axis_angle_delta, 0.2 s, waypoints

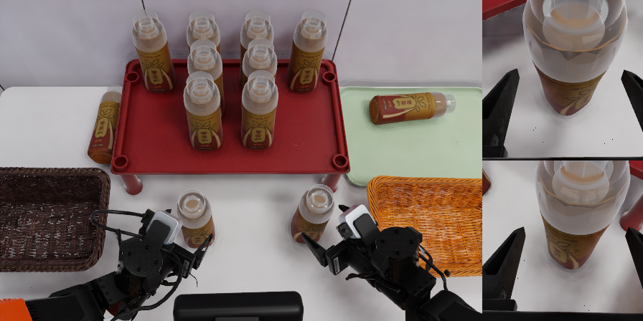R 252 -164 116, 73 50 -47, 57 -82 0, 87. L 250 87 113, 76 -44 -48, -51 -86 -1, 87. Camera -3 -1 862, 46 -1 -89, -1 -100 1

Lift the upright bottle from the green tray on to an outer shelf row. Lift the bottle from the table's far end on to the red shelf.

right position: 1.7 1.0 0.0; rotation: 0.01 -0.03 -1.00 3.0; gripper: 8.8
left position: 1.4 -0.8 0.0; rotation: -0.05 -0.02 1.00 3.0; gripper: 8.8
